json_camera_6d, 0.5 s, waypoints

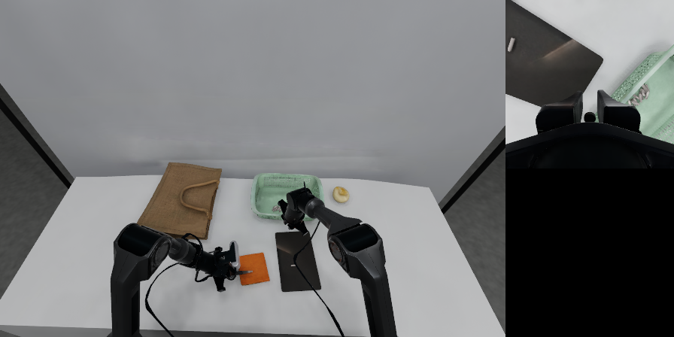R 137 208 1006, -5 54 84, -56 -71 43, 16. L -72 369 951, 53 49 69, -14 -75 65, 12. Camera 989, -2 -67 -74
{"right": {"position": [0.137, 0.208, 1.006], "rotation": [-0.825, 0.452, -0.340, -0.564, -0.706, 0.428], "gripper": 0.016}, "left": {"position": [-0.072, 0.369, 0.951], "rotation": [-0.837, 0.440, 0.325, -0.143, -0.750, 0.646], "gripper": 0.012}}

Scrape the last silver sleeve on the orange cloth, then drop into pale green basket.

{"right": {"position": [0.163, 0.335, 0.973], "rotation": [-0.994, 0.085, -0.064, -0.107, -0.732, 0.673], "gripper": 0.016}, "left": {"position": [-0.072, 0.369, 0.951], "rotation": [-0.837, 0.440, 0.325, -0.143, -0.750, 0.646], "gripper": 0.000}}
